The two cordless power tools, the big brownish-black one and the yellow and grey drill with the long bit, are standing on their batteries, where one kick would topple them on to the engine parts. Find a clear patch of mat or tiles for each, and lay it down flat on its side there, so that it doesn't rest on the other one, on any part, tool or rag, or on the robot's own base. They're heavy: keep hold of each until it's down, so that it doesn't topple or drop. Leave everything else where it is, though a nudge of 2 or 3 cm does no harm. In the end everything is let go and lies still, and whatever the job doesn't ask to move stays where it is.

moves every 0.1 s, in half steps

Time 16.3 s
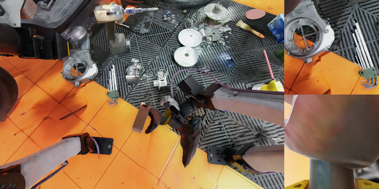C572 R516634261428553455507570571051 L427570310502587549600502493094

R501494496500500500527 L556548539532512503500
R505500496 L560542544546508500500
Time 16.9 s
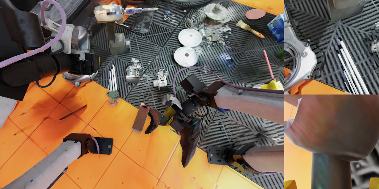C572 R519632264428555457508568573066 L440589317509573567599503484094

R535410512507494504500 L533504580562502485500
R533396490505490503500 L534498577562504485500
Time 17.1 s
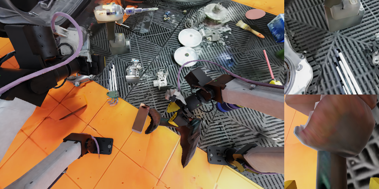C572 R521626267427555459506565576066 L443594321511566574599502483094

R532394467499490498500 L533498574561504488500
R534398460496492495500 L530496570558504491500
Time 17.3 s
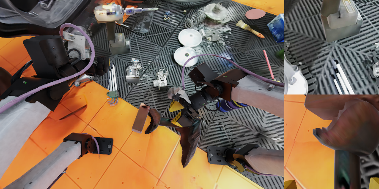C572 R522618266428556459504563578066 L445598325514558581598502482094

R534412462494494495500 L528496571555504494500
R534422467493494496500 L523502568551502495500
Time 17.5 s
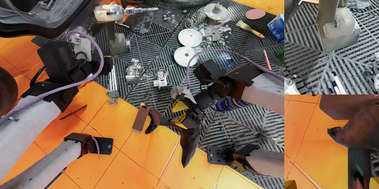C572 R524612264429557458503562579066 L447602330516550585598503480094

R527448473493496496500 L518502566551502497500
R518468478493498498500 L513500563550502499500
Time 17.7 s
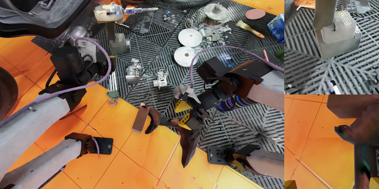C572 R525609263430557457503562578066 L449607334516545588598504480094

R513480481493498498500 L503490564552508501500
R509482487 L495480564554512500500
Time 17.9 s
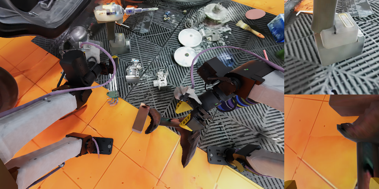C572 R526609263430557456503563577066 L449611338517538591598505479094

R507484489 L488470556555518502500
R506482492 L482466545554522504500
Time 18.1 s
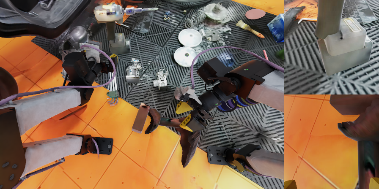C572 R526609262431557456503563577066 L447613343519531593597507478094

R506484492 L490460528550524506500
R506482492 L498462515546524507500
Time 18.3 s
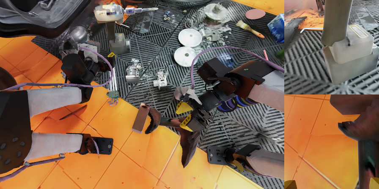C572 R526609262431557456503564577066 L445613345523523595596510475094

R504484493 L507462504535518506500
R504482493 L512466498526514504500
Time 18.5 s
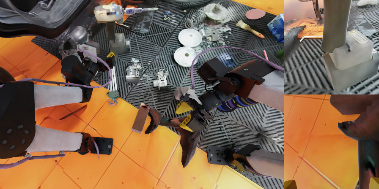C572 R526609262431557456503564577066 L445612346526517595595513472094

R505482494 L509470495518508503500
R505484494 L505480496511506503500
